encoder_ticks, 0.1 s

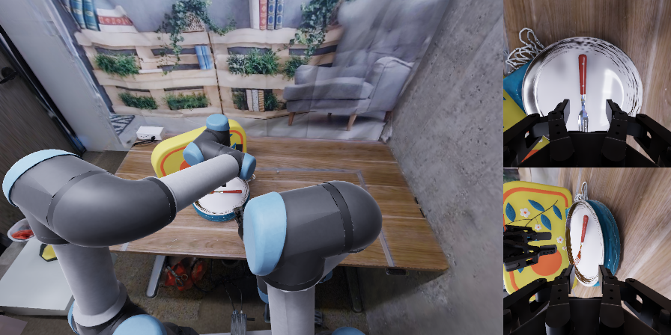R joints -164 -65 150 -234 -79 84, 406 55 139, 76 41 -50, -44 -24 -87, 32. L joints -205 -72 101 -118 -90 64, 575 125 149, -1 0 -100, -100 -1 1, 48. Camera -54 -15 907, 68 3 -73, 5 -100 0
183,1307,3753,-616,1147,3001,32,-288,1229,3192,706,1023,2778,48

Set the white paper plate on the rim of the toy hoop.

183,1307,3753,-616,1147,3001,32,-295,1201,3172,746,1026,2771,50
